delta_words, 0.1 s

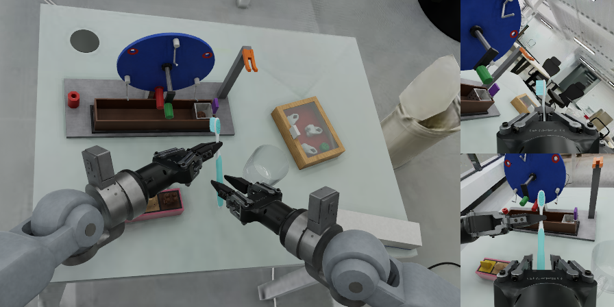R 231 769 334, -51 60 62, 84 20 50, 30. L 209 727 386, 79 9 61, 48 -71 -52, 4. Camera 880, 28 86 44, 95 -31 0

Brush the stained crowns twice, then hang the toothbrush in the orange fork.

R left 3 down 3 away 1 tipaway 0 open 1 L right 0 tipaway 0 close 4
